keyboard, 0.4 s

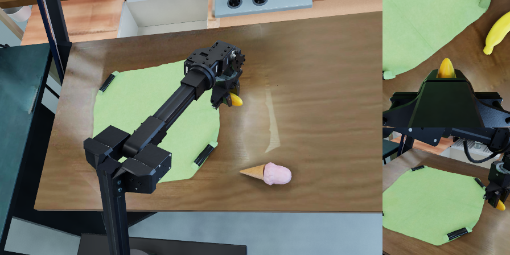R -63 667 384, 1 100 0, 57 0 82, 21. Camera 715, -19 89 42, 98 21 0

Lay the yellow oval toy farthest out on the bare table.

> d36 f5 i1 q14 j1 x21
